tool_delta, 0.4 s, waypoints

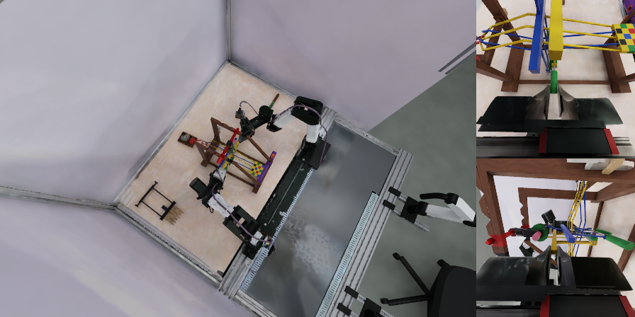R 14 1122 436, -85 -2 -53, -3 100 2, 12. L -77 1219 271, 43 38 82, 88 2 -47, 15. Camera 1298, 1 96 28, 100 -1 0

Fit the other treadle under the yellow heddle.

R500500500500500500488 L504499508500500501485
